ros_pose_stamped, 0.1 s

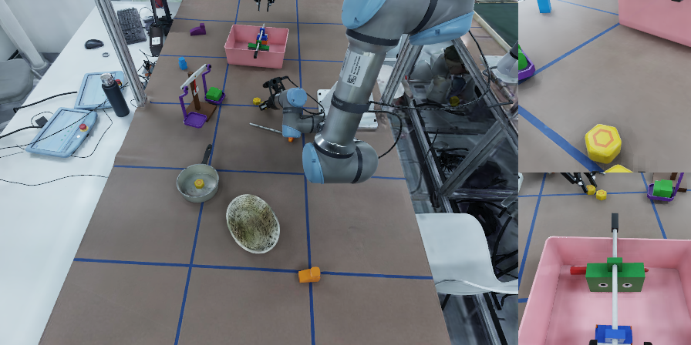R 410 -540 209, 7 56 -82, 99 -11 1, 44. L 385 2 22, 43 -61 -67, -82 -58 1, 36. Camera 366 1136 1015, 2 -59 -81, -100 -4 0
right_pose: {position: {x: 0.4105, y: -0.5397, z: 0.2092}, orientation: {x: -0.710, y: -0.639, z: -0.223, w: 0.195}}
right_gripper: {position: 0.0436}
left_pose: {position: {x: 0.3849, y: 0.0020, z: 0.0222}, orientation: {x: 0.811, y: -0.419, z: 0.362, w: 0.190}}
left_gripper: {position: 0.0359}

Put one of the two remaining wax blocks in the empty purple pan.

right_pose: {position: {x: 0.4105, y: -0.5396, z: 0.2092}, orientation: {x: -0.710, y: -0.639, z: -0.223, w: 0.195}}
right_gripper: {position: 0.0441}
left_pose: {position: {x: 0.4033, y: 0.0131, z: 0.0504}, orientation: {x: 0.811, y: -0.420, z: 0.361, w: 0.189}}
left_gripper: {position: 0.0000}
